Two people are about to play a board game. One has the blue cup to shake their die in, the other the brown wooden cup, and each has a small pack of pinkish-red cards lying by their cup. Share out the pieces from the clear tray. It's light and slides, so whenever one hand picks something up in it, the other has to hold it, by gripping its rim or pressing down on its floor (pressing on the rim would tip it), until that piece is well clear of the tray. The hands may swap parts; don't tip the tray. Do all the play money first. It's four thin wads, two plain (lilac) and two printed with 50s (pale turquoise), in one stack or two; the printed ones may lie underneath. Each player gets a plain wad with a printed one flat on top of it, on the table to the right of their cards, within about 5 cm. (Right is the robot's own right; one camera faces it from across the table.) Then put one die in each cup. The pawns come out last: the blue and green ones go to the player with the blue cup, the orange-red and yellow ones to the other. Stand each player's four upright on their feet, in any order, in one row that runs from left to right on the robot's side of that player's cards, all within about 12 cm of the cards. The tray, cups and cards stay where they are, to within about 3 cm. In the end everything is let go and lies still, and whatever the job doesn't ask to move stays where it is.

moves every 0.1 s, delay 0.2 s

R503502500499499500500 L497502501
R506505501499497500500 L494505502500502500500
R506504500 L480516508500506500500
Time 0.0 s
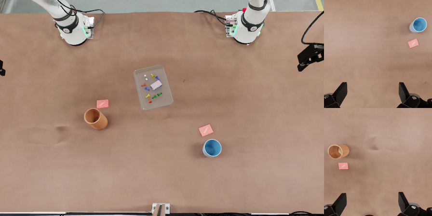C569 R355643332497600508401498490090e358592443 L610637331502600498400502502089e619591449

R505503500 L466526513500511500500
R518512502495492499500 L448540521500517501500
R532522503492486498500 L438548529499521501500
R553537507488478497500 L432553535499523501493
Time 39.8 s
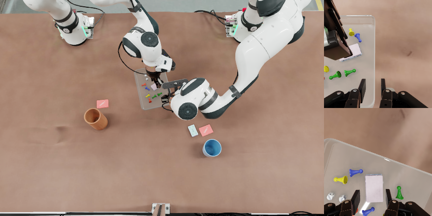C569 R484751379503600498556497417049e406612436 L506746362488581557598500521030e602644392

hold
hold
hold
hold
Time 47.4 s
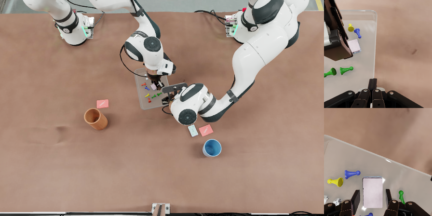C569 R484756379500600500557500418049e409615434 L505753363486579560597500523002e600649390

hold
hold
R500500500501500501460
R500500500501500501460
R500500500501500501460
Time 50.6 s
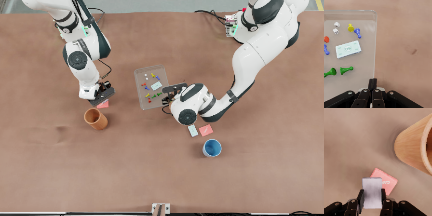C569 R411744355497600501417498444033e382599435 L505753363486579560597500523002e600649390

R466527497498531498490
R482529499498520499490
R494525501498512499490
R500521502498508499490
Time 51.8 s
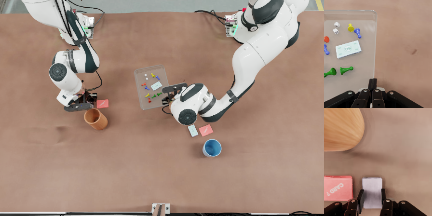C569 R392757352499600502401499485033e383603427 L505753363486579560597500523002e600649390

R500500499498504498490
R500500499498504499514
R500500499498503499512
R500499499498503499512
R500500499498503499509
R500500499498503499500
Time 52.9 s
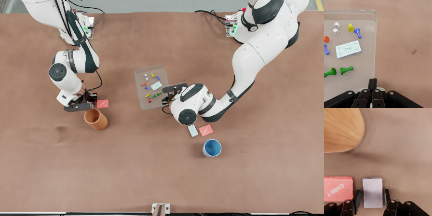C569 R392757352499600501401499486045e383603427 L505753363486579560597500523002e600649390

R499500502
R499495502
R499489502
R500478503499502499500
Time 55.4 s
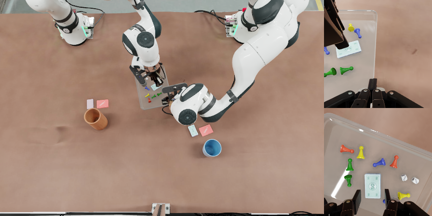C569 R484750379504600499444503583045e410612444 L505753363486579560597500523002e600650390

R502500498
R502498498
R502497498
R502497498
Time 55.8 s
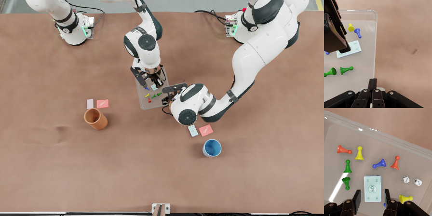C569 R484751379504600500445502583045e412613444 L505753363486579560597500523002e600650390

R502498498
R501498499
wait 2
R500503499
R501507499500501502500
R501512499
R501516500500500503500
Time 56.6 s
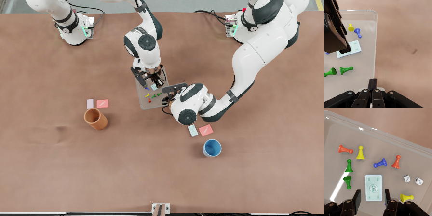C569 R484751379504600500445502584045e412614444 L505753363486579560597500523002e600650390

R501517500500499503500
R501516499
R502511498
R502508497500500502500
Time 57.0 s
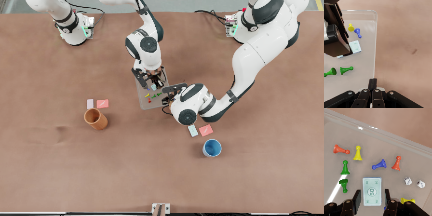C569 R484756380502600500445501583045e414616443 L505753363486579560597500523002e600650390

R502503497
R501501498
hold
hold
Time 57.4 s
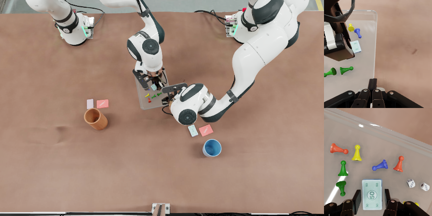C569 R484758379501600500444501583045e415618443 L505753363486579560597500523002e600650390

hold
R499499499500500501460
R499499499500500501460
R499499500500500501460
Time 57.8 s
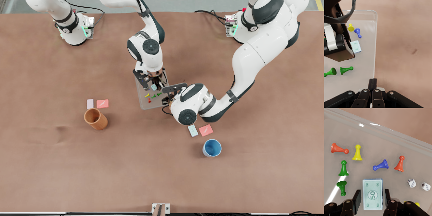C569 R484758379501600500445501583045e416618443 L505753363486579560597500523002e600650390

R499500500500500501468
R499500500500500501468
R499500500500500501468
hold
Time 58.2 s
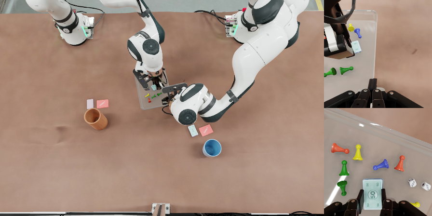C569 R485758379501600500445501583033e416618443 L505753363486579560597500523002e600650390

hold
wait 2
R499495499
R499489499
R498478499
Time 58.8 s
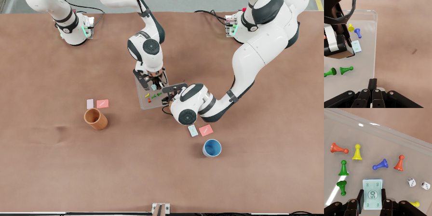C569 R485758379501600500445500584033e416618443 L505753363486579560597500523002e600650390

R497467499
R487457498500495500490
R477450497500490500490
R455453493501479500490
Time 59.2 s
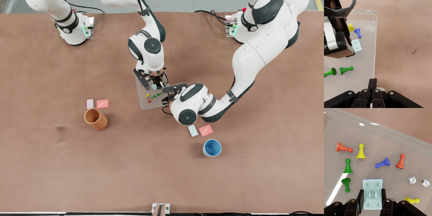C569 R485754378500600500445500583033e414617443 L505753363486579560597500523002e600650390

R434460490501469499490
R413474487501460499490
R401484486501455499490
R399491487501452498490
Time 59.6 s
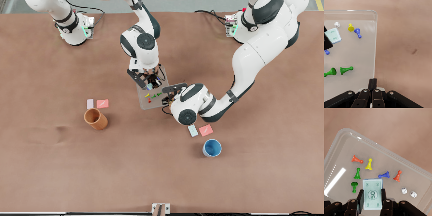C569 R476743373499600499429500571033e406609442 L505753363486579560597500523002e600650390

R402495489501450498490
R406496490500451497490
R409496489500453497490
R410498489499462497490
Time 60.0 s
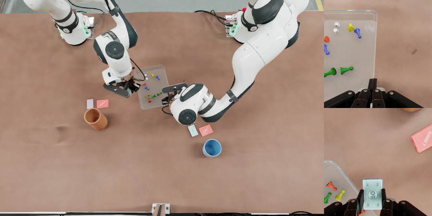C569 R442742363498600501403497526033e392602438 L505753363486579560597500523002e600650390

R411499488499471497490
R413506488499481497490
R414512488498488498490
R427518490498493498490
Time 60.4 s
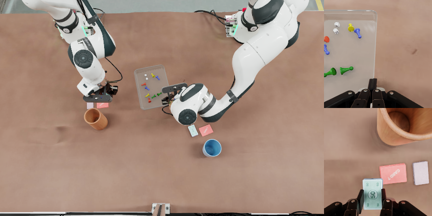C569 R418743356498600502400498497033e383599436 L505753363486579560597500523002e600650390

R441523493498495498490
R465525498499497498490
R482528500499497498490
R496526502499497498490
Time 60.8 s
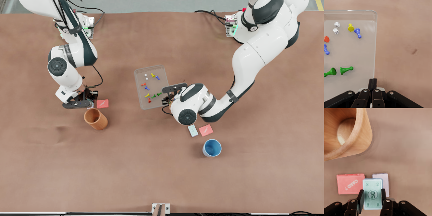C569 R393748351498600501400498491033e378599431 L505753363486579560597500523002e600650390

R502523503498497498490
R503516502498498498490
R502511501498498498490
R500505500499498497490
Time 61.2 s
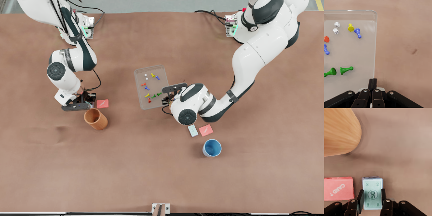C569 R392754352498600502401498490033e379601428 L505753363486579560597500523002e600650390

R500502500499498497490
R500500499498498497490
R500500499498499498490
R501500500498498498490
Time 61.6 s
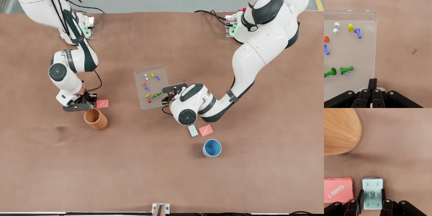C569 R392756352498600502401498490033e380602426 L505753363486579560597500523002e600650390

R501501500499498498490
R501501500499498498490
R501501500499498498514
R501501501499498498512
R501501501499498498512
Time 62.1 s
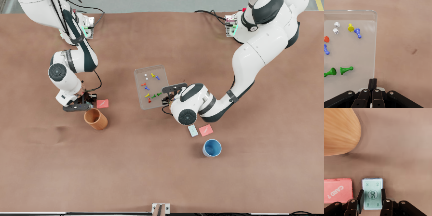C569 R392756352498600501401498490033e380602426 L505753363486579560597500523002e600650390

R500501501499499498509
hold
hold
hold
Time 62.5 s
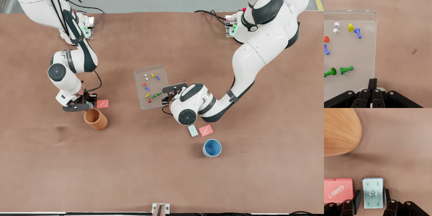C569 R392756352499600501401499490045e380602426 L505753363486579560597500523002e600650390

hold
hold
hold
R499501502
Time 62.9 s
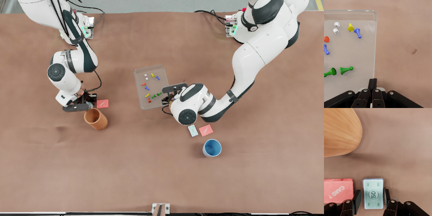C569 R392756351500600501401500489045e380602426 L505753363486579560597500523002e600650390

R500495502
R500489502
R501478502
R502468502
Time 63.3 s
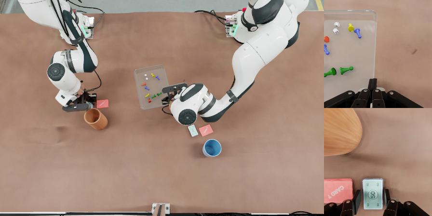C569 R392757351500600501401500489045e380602426 L505753363486579560597500523002e600650390

R511459509
R520454517
R541460531500501500500
R557468543
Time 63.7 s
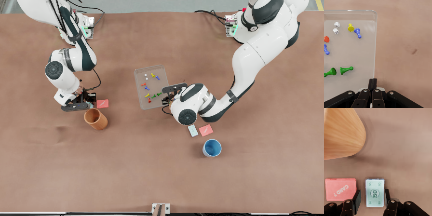C569 R394752350501600500401501488045e378600429 L505753363486579560597500523002e600650390

R569479553500502500491
R575486558501502501491
R576489557501502501485
R575490554500502501493
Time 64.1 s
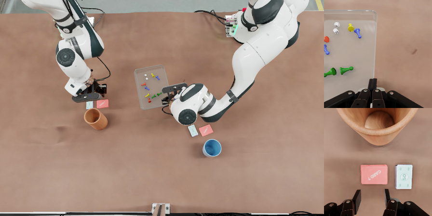C569 R415744362503600499401503488037e378596438 L505753363486579560597500523002e600650390

R574490551499502501490
R574489548499502501495
R576491544
R577494542498502501500
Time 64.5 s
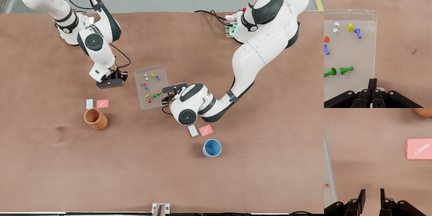C569 R440743380504600501401505488027e383596443 L505753363486579560597500523002e600650390

R568503535498502502500
R560512530499502503500
R541520517499502504500
R527523506498502504500
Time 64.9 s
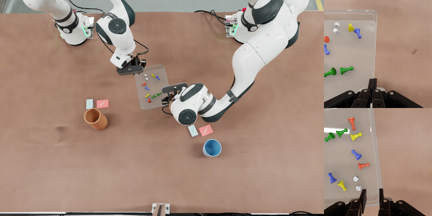C569 R460742393507600500401507489026e387597446 L505753363486579560597500523002e600650390

R514522497498502503500
R507518494498502502500
R504511494498502502500
R503506495498502502500
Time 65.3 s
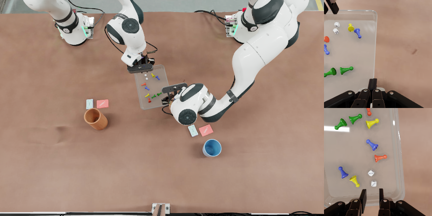C569 R468748397506600501401506489026e395601445 L505753363486579560597500523002e600650390

R504501496498502502500
R504499496498502501500
R504498496498502501500
R503499496498502501500
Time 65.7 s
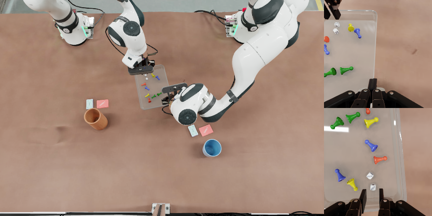C569 R468751397505600500401505489026e397602443 L505753363486579560597500523002e600650390

R503499497498502502500
R502499497498502502500
R502499497498502502500
R502499497
R502499497
R502499497
R502499497
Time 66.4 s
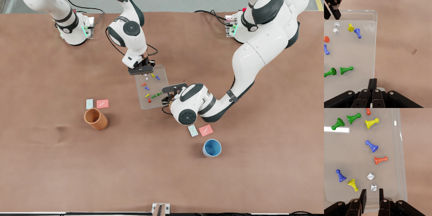C569 R468751396505600500401505489026e397602443 L505753363486579560597500523002e600650390

R502500498
hold
hold
hold
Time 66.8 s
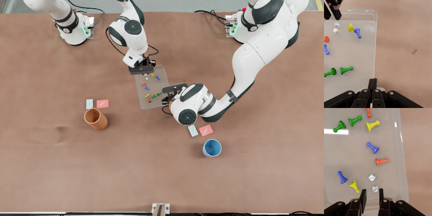C569 R469750396505600498401505490026e397602443 L505753363486579560597500523002e600650390

R498500500
R498499500
hold
hold
